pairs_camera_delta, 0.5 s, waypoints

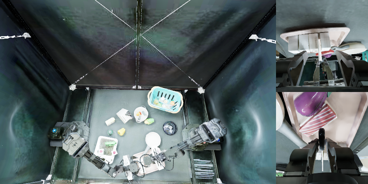R 97 486 1084, -39 49 78, 28 87 -40, 10. L -1 509 1072, 73 4 68, -26 -91 33, 60. Camera 1244, 2 -44 -90

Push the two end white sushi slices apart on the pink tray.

R: position x=-1 y=-1 z=+0 grip=-10 | L: position x=+3 y=-5 z=-1 rotation rx=-0.9 ry=+0.4 rz=-1.0 grip=+2
